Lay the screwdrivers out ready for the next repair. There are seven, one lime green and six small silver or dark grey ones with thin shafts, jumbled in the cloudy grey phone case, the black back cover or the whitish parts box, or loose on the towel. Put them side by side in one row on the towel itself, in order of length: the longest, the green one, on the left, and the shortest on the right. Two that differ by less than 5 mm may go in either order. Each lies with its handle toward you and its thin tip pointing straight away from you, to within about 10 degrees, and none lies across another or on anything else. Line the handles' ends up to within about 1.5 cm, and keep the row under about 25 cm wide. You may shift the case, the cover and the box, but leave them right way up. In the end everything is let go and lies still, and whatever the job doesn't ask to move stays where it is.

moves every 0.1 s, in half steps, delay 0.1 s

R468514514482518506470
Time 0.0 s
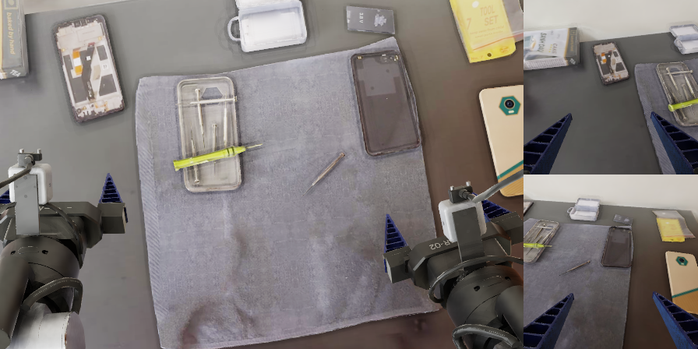C575 R552752307476557578595498531104e579711193 L438754316499558581600499501103e447719196

R437528527467534511470
R408524539461550518460e425552635
R410530538454562514468e464536683
R441514528472538506460e493518636 Le500500500
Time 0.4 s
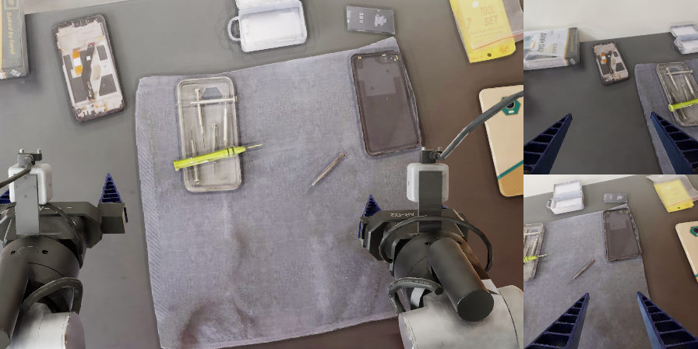C575 R540760312494577563599512494050e569717208 L438754316499558581600499501103e447719196

R472498516492512498465e513504570 Le500500500
R497502503498500498479e525500526 Le500500500
R498502500498500500493e525498518 Le500500500
Re525498518 Le500500500
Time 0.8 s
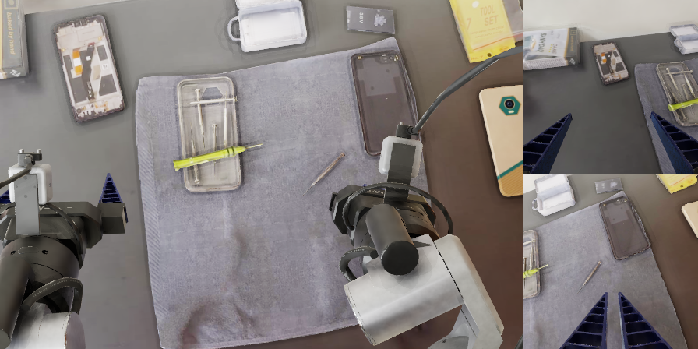C575 R536759314498580561598512488015e568718224 L438754316499558581600499501103e447719196

R466514513484532500500
R466514513484532500500e444496561 Le500500500
R470500508496506501500e497496540 Le500500500
R508504502e529498519 Le500500500
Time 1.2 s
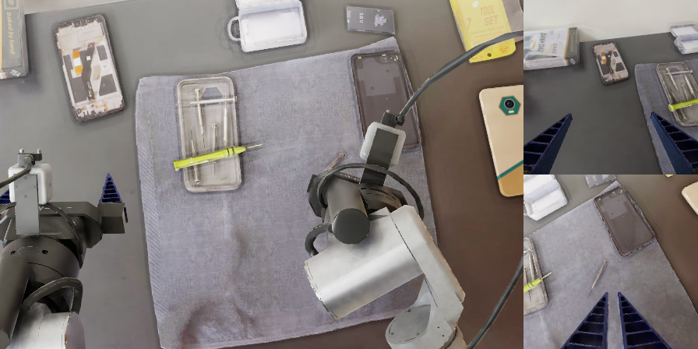C575 R532761316506584555596511473015e565718232 L438754316499558581600499501103e447719196

Re523496515 Le500500500
Re523496515 Le500500500
Re523496515 Le500500500
R468514514484532500500
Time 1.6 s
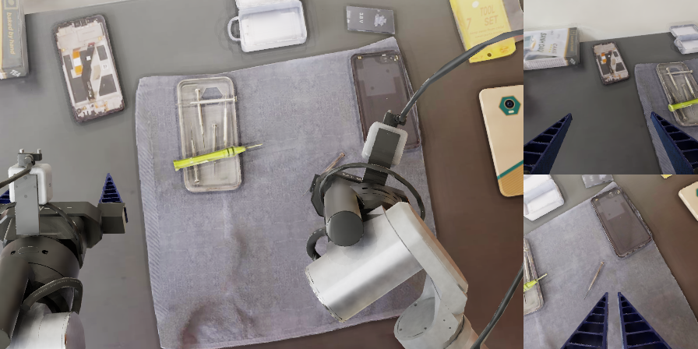C575 R532761316506584555596511473015e568717237 L438754316499558581600499501103e447719196

R468514514484532500500e442484559 Le500500500
R476500507495506503500e494488538 Le500500500
R508502500e525494518 Le500500500
Re517494518 Le500500500
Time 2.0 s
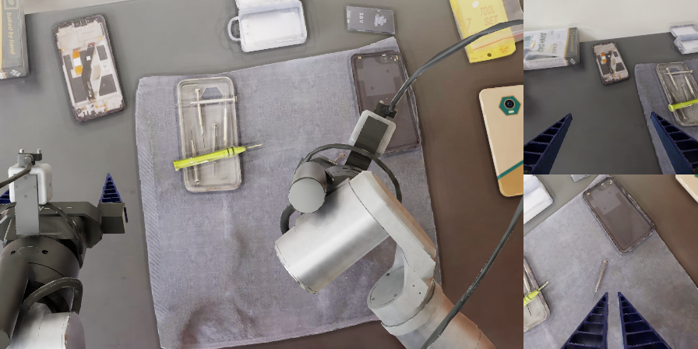C575 R528763317512587547591509459015e563714245 L438754316499558581600499501103e447719196

R472518514491528496500
R474520515491528496500e450476549 Le500500500
R483506504496506499500e493484533 Le500500500
R510502502e519492518 Le500500500
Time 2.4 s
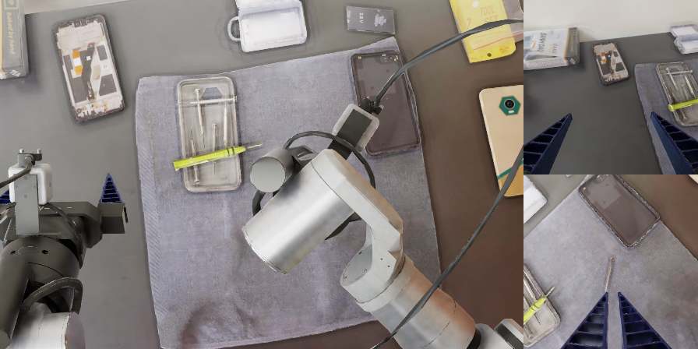C575 R525765319519589542585506448015e558711252 L438754316499558581600499501103e447719196

Re513492517 Le500500500
R474518515491528496500
R474518515491528496500e445466545 Le500500500
R487526513493516496500
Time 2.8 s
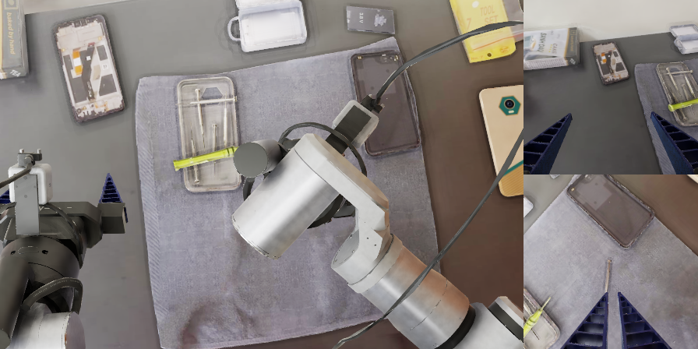C575 R520768321523591535579504438015e556708257 L438754316499558581600499501103e447719196

R514544519495520493500
R506530510497514497500
R504508501e503490513
Re508494510
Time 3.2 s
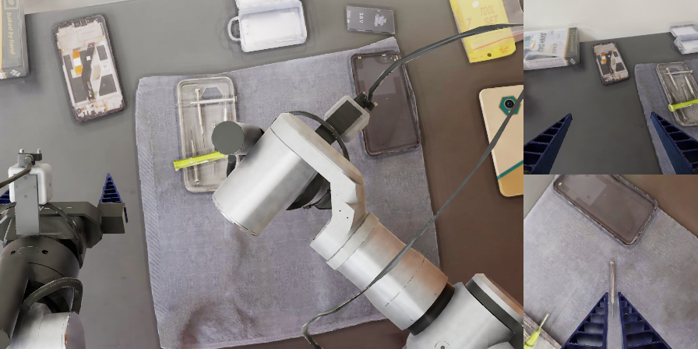C575 R522773323529591531573500431015e551704261 L438754316499558581600499501103e447719196

hold
hold
hold
R501512504
R504526509
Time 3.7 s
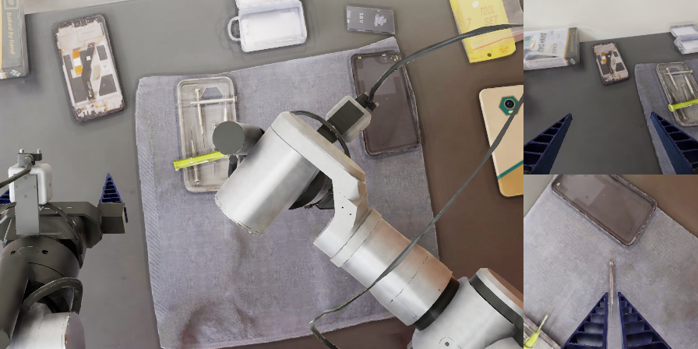C575 R522774324529591531573501431015e553704262 L438754316499558581600499501103e447719196

R508528508
R508524508e510486521
R505516505e513484525
R510508508
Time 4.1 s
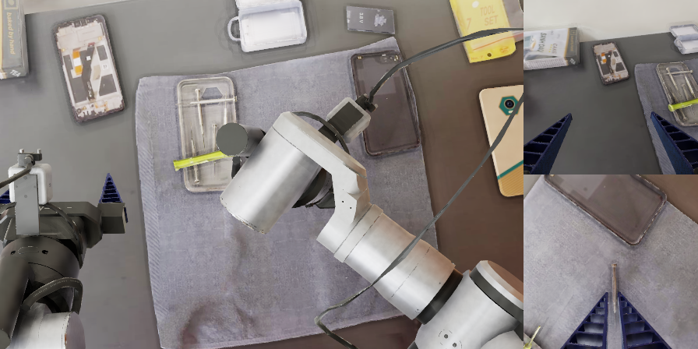C575 R524779325529591531573500431015e553702264 L438754316499558581600499501103e447719196

R503506503500500498486
R502504500500502500486
Re506492511
Re506492511
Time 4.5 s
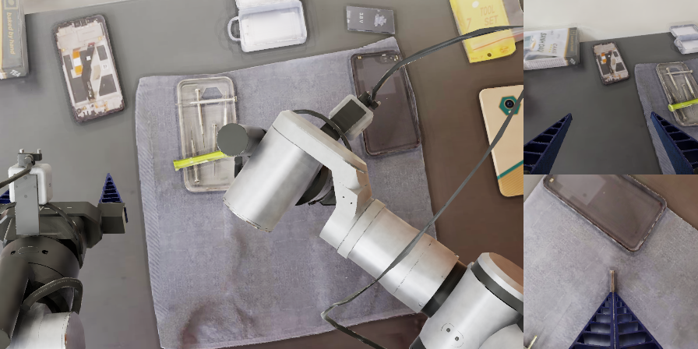C575 R524779326529590531572501431004e554701266 L438754316499558581600499501103e447719196

hold
hold
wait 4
R500486498
R500468498
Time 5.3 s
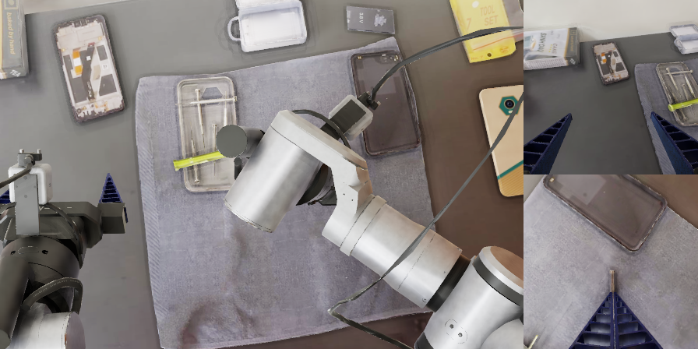C575 R524778326529590531572500431004e555700267 L438754316499558581600499501103e447719196

R494444489498526510498
R488430479497554522498e516484520
R477450464498576528498e508492512
R477474454496586526498
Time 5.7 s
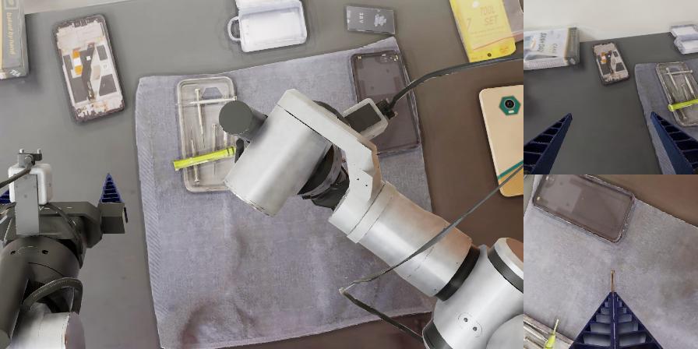C575 R522767321527594520542507410004e556700268 L438754316499558581600499501103e447719196

R472494439491592523498
R474498443490596518498
R475500445487596513498e501496504
R479502446484594509498e523484526
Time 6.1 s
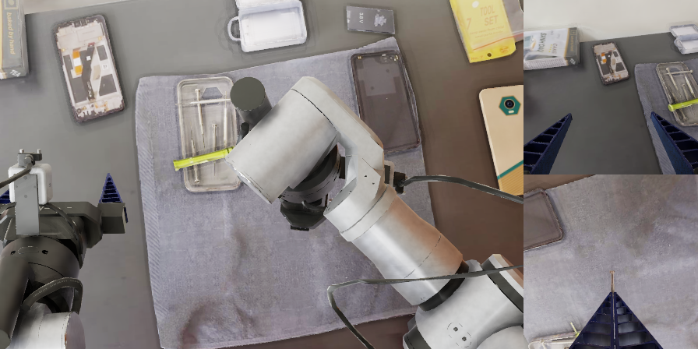C575 R516767308517598495472500404004e554701266 L438754316499558581600499501103e447719196

R486498452484594497498
R481500447483594492498
R479504444482592488498
R480510442479590483498
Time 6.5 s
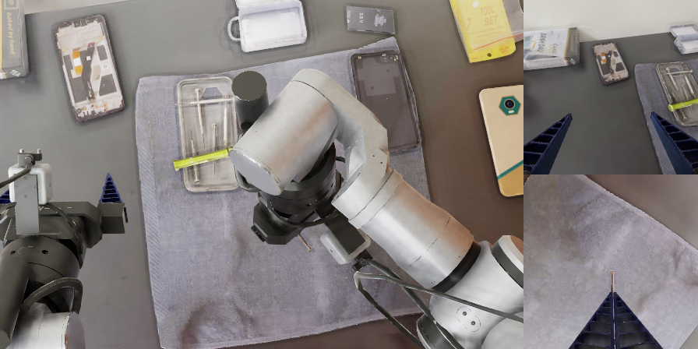C575 R512767297510596472415493448004e555698269 L438754316499558581600499501103e447719196

R482532453480576481498
R485552464481562484498
R494554480488534489498e482490506
R499548494497508497498e491486512
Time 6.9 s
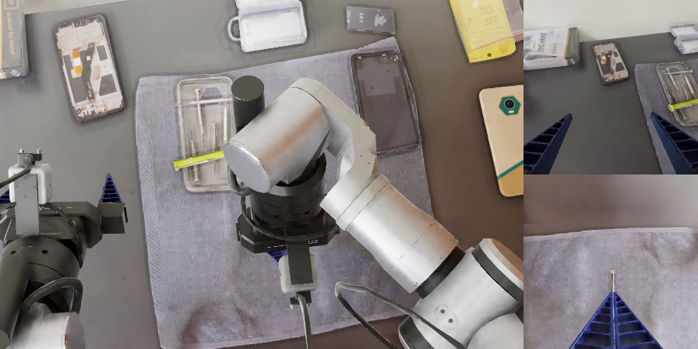C575 R508775289503590457401499490004e551698269 L438754316499558581600499501103e447719196

R507528504501500496514
R506510499498500498512
R498500502500500500507
hold
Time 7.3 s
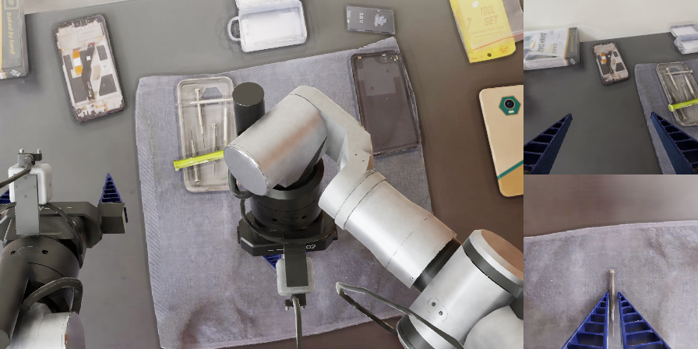C575 R509779289505590457401501490014e550696270 L438754316499558581600499501103e447719196

Re507496506
Re507496506
R505502503
hold
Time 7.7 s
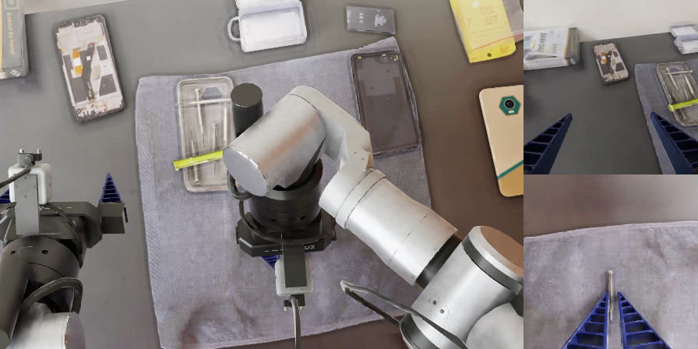C575 R509779289505590457401500490014e551696271 L438754316499558581600499501103e448719196

hold
R502458500502498502500 L534510522493484478475
R502414500503494503500 L568520544485468456475
R533408516510486508514 L590518558480454440460e535502594
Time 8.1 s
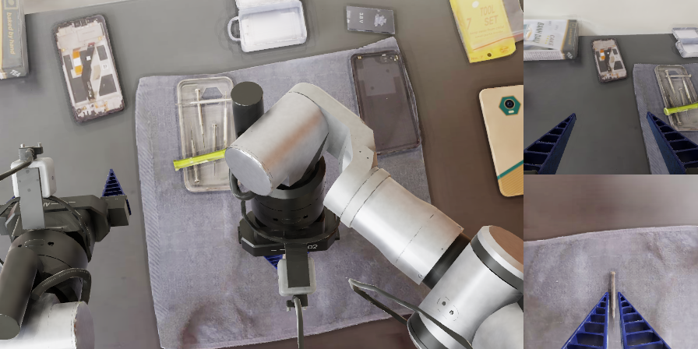C575 R510771289505591458401501488014e557696272 L446756320500563578598484514081e452719203

R566422527515478514514 L584522557473444435472e499494598
R605456535518476512535e632482513 L592522557472440432460
R617480538520472511528 L592520557471436434472
R625492536518472510540 L590522555472436441470e501468607
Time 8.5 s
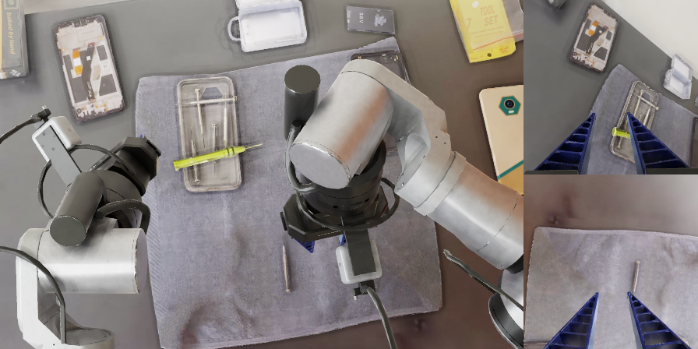C575 R529760296504596471405495471052e576694273 L462761331501577564562449560029e456717221

R568494519511484506529e572482489 L550512531484466472483e486478563
R518496504502496500516e522488501 L514504509495494497491e477490522
R495498497e499498504 Le474496505
R551494517509488504500 L537512520489472477500
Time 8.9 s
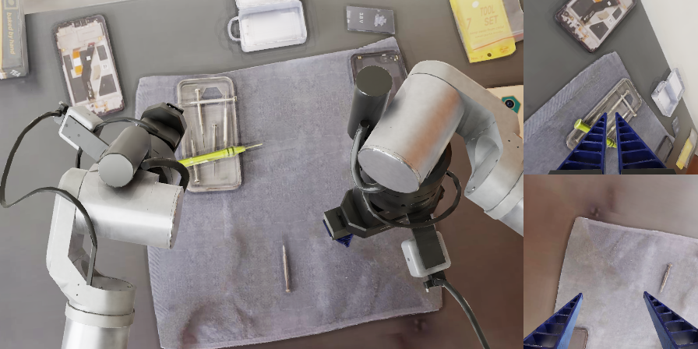C575 R538759298503597475407493463081e590691271 L468762335502581559544447572012e454714233

R552496515509488504522e552482489 L537510520489472477500e518482541
R525498506502498500522e523488497 L518500510495492493500e489488522
R492498498500498502512e498498502 L492504498e474494507
R546494516507490504500 L538514523487474483500
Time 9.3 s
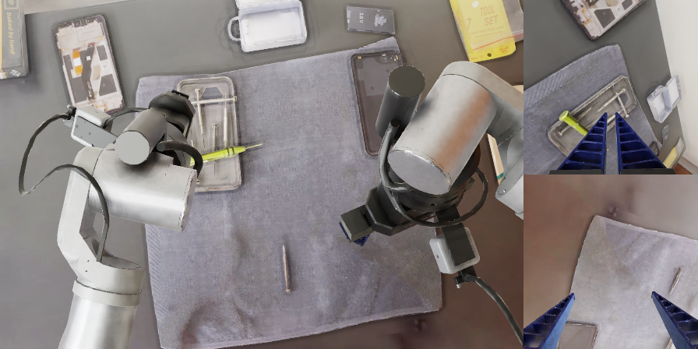C575 R545759300502598478409493458102e598688269 L473764338503584555529447580012e456710240

R596492531513480505500 L570526546477444464500
R606492531512486503500e581448477 L564534547482454469500
R579492523507490504500e561450483 L525544536489474485500
R544496514504494501500 L509532516493488494500
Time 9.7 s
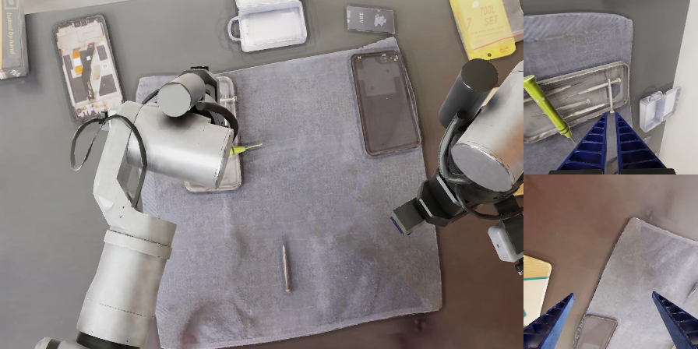C575 R563757306501599487416494447103e608682266 L483771346505589545491455589012e461703250

R512500503 L502508502
hold
hold
hold
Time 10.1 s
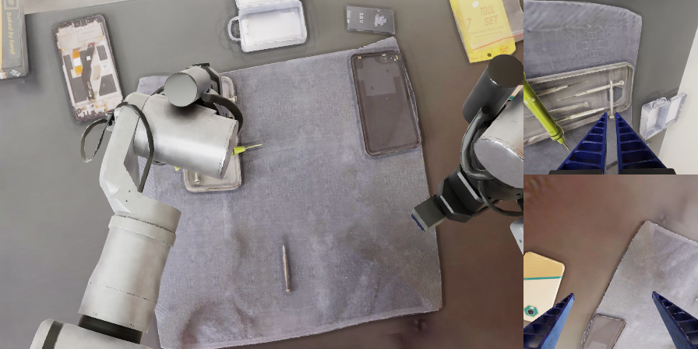C575 R565757307502599487416494447103e611680265 L484771347504589545491456589012e462700253

hold
L502514509
L503526515
L501526515
L500522510
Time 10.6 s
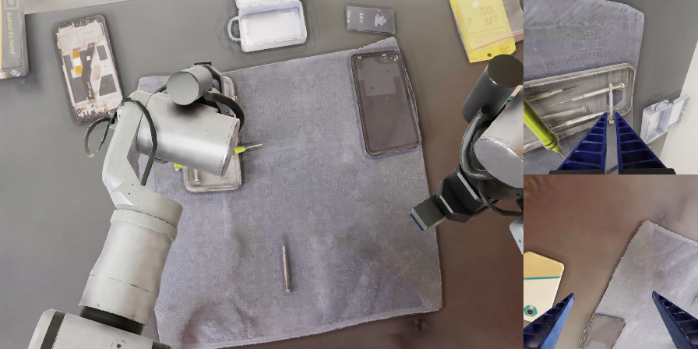C575 R564757307501599487416494447103e611680265 L484775349505589545490456589012e462697256

L500514508
L501510504e494482517
L499504504500500500488e489486512
L493502503501502504488
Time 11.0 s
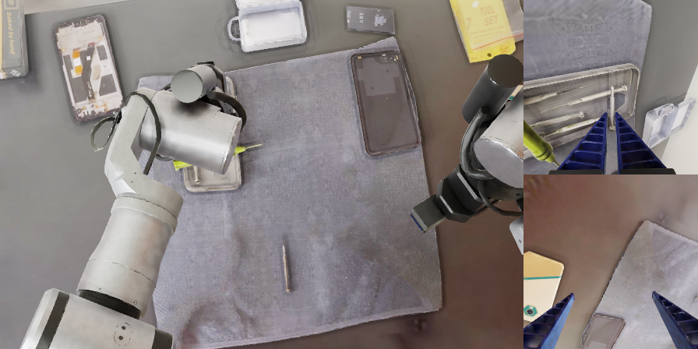C575 R564757307501599487416494447103e611680265 L484778350505590544490456589004e462694258

hold
hold
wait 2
L502484500
L500466500
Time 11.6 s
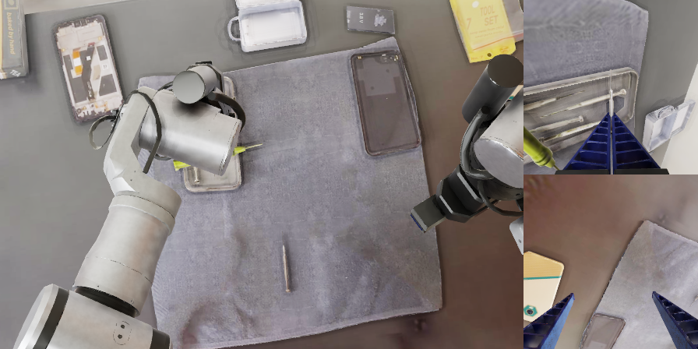C575 R564757307501599487416494447103e611680265 L484777350504590544491456589004e461694258

L508446475494516507497
L515438448489532514497
L531460415485554521497e451510489
L535486389479572528497e454504494
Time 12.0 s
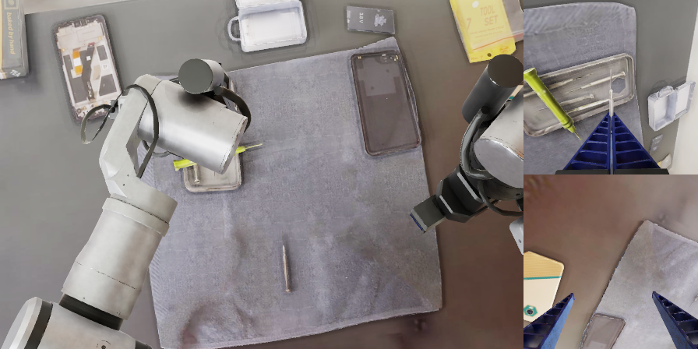C575 R564757307501599487416494447103e611680265 L488766340505593536515464592004e456697256

L532502380475584529497
L537498387473586523497
L531498388473586519497
L533496388472588514497
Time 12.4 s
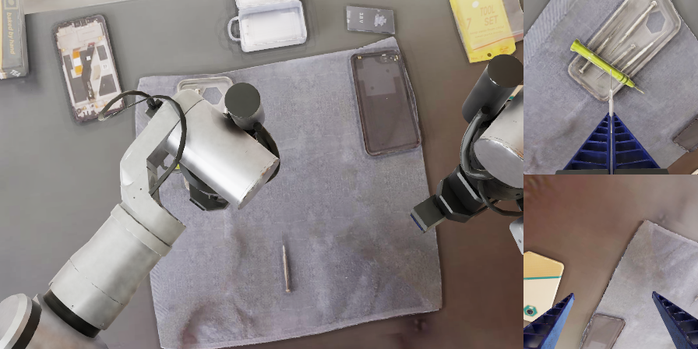C575 R564757307501599487416494447103e611680265 L495767314503599514573488567004e451696256

L533500384474584509497e493486513
L535500385475580503497e494486511
L519532414481562502497
L514558444487542501497
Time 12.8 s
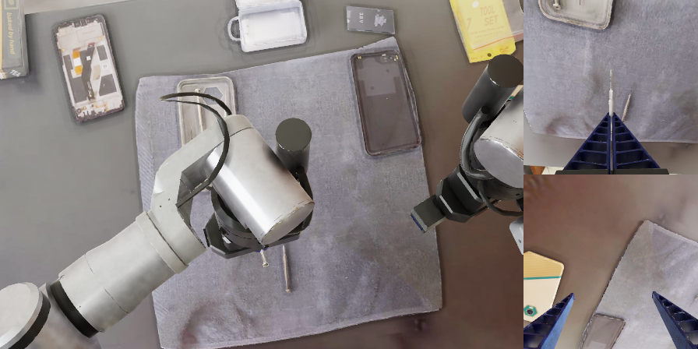C575 R564757307501599487416494447103e611680265 L501769292502600495598499518004e451695257

L505560468492518500497
L501550488e506498501
L496528499500500502514e500490508
L493510503502500502511
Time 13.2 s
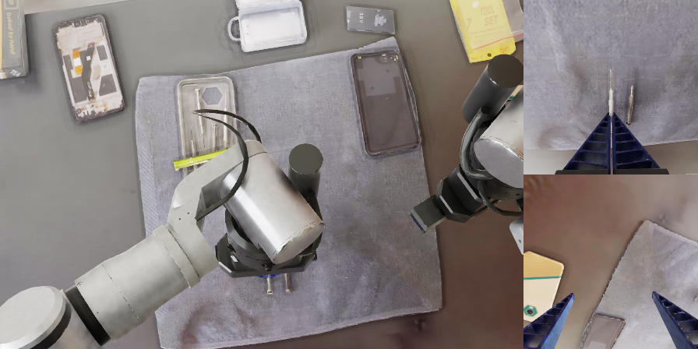C575 R564757307501599487416494447103e611680265 L502779288501600491600500509007e453696256

L500502502500500500507
hold
hold
hold
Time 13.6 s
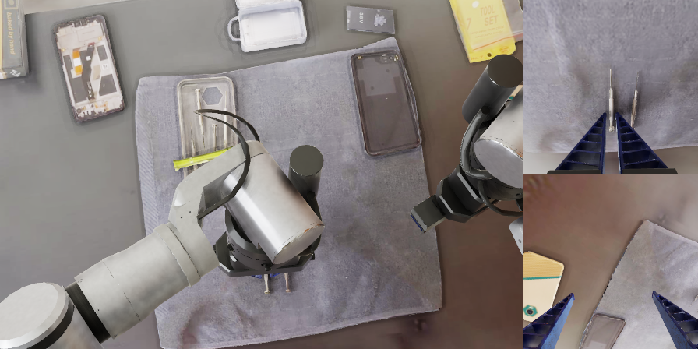C575 R564757307501599487416494447103e611680265 L502779288501600491600500510014e452695257

hold
L499462506502510498500
L496424509503522495500
L479430549510552490500
L463454578515576487500
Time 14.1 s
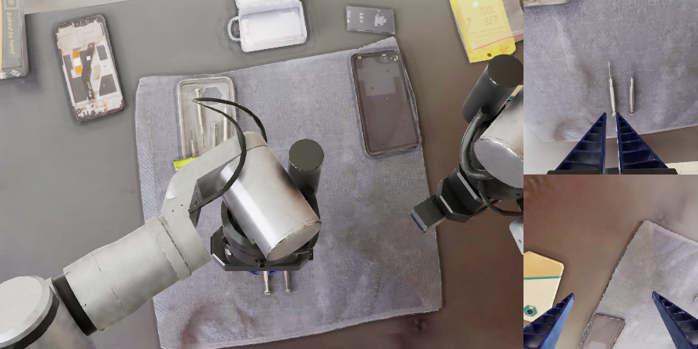C575 R564757307501599487416494447103e611680265 L500770291503600493599496487014e448692259

L452476588517580489510
L453492584519580490510
L452498580520580492509
L450498579519580496500
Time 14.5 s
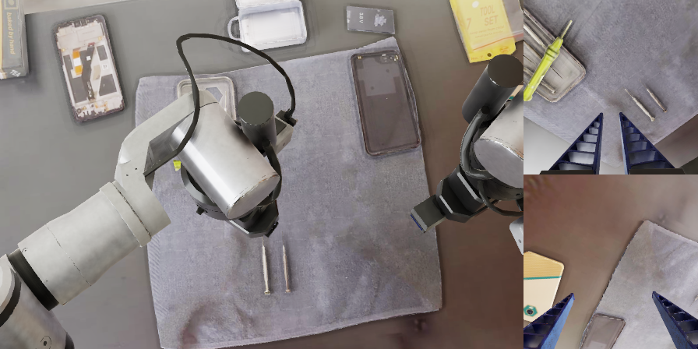C575 R564757307501599487416494447103e611680265 L491767309510599503571495430025e443685263

L451500582519574498500
L449500583521566498500
L459512565515544499500
L474522545508526500500
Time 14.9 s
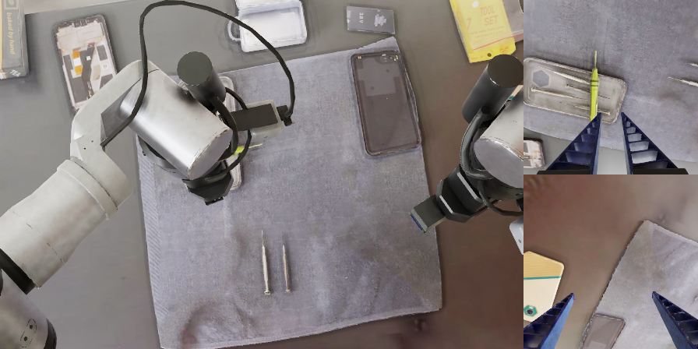C575 R564757307501599487416494447103e611680265 L482768325515598510529505405027e441682264

L491514523504512501500
L494502509
hold
hold
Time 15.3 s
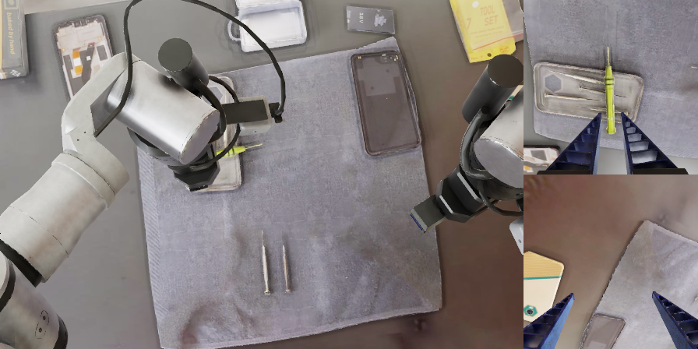C575 R564757307501599487416494447103e611680265 L481769327515598511524507403027e444682265

hold
L498514502
L495528503500498500500
L496532501
L498528500
L500520500
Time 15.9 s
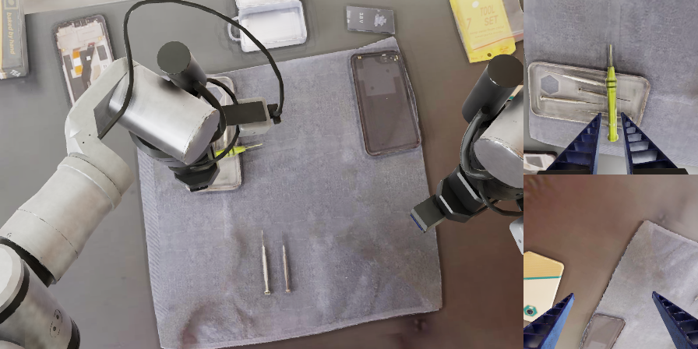C575 R564757307501599487416494447103e611680265 L481774328515598511525507403027e446683265

L500514498
L500508498500498500473
L500504498500500500473
L500502498500500500486
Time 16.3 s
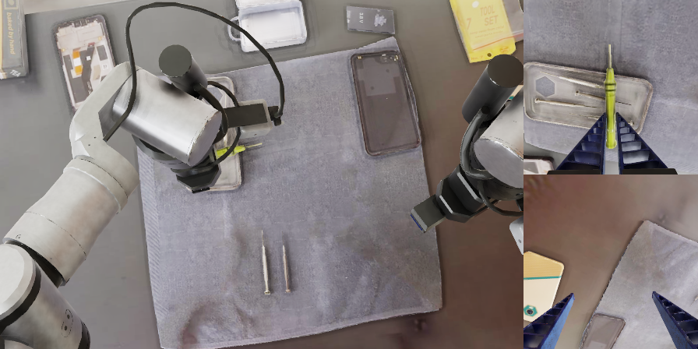C575 R564757307501599487416494447103e611680265 L481776328515598511526507404013e448683265

L500502498500500500488
L500502498498500500488
L500502498498500500488
hold
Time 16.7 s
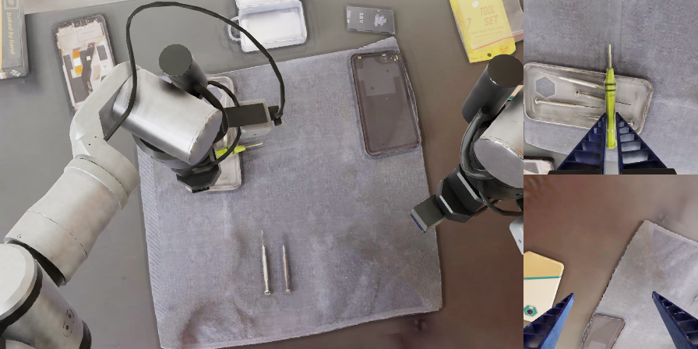C575 R564757307501599487416494447103e611680265 L481776328515598511525507404013e448683265

hold
hold
L500484498
L500468498
L495452474498476500490
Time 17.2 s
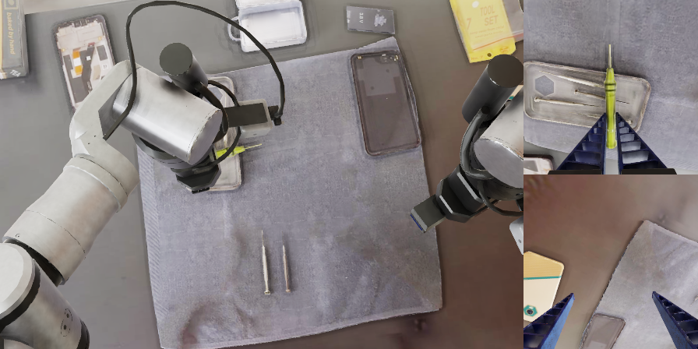C575 R564757307501599487416494447103e611680265 L480774328514598510526506404013e444683264

L493444447498452500490
L490468422497436497490
L493490412495422497490
L491498410497414497490
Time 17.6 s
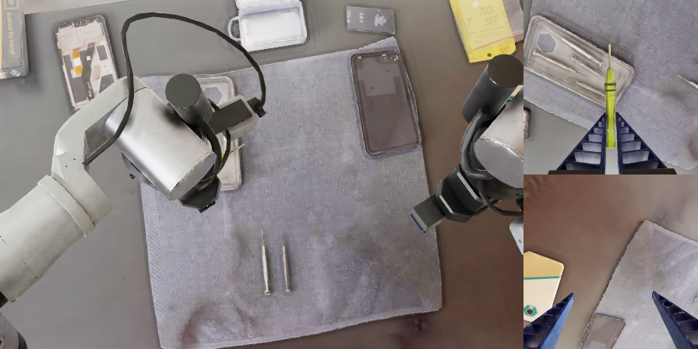C575 R564757307501599487416494447103e611680265 L476767314508599513570504428013e431684259

L492496416499414496490
L491500412501414494490e466548439
L487502411501414494490e472554432
L493528427501432494490
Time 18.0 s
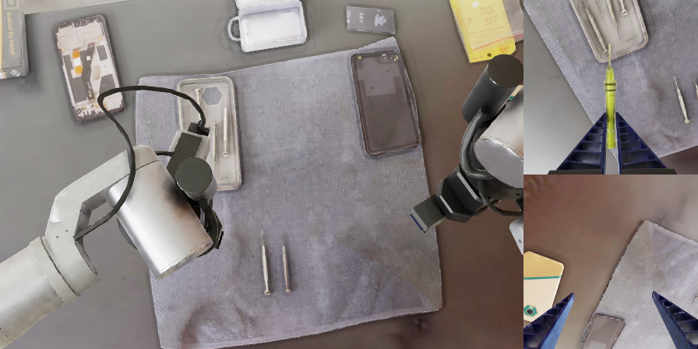C575 R564757307501599487416494447103e611680265 L473768296500599516599501488013e424692249

L493552449503450497490
L499554469500474498490
L503548484
L500526498500500500514
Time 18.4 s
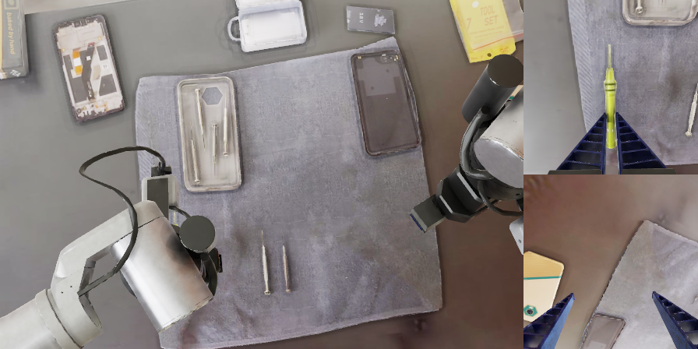C575 R564757307501599487416494447103e611680265 L473777290498598518599500510013e423699241

L499512496498500500512
L500502500500500500509
hold
hold
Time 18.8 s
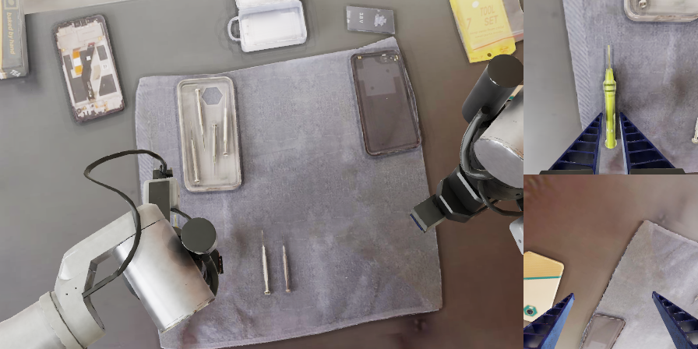C575 R564757307501599487416494447103e611680265 L472779290498598517599500510024e424699241

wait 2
L501464504
L502430509
L507432561506500499494
L514454597509498498494
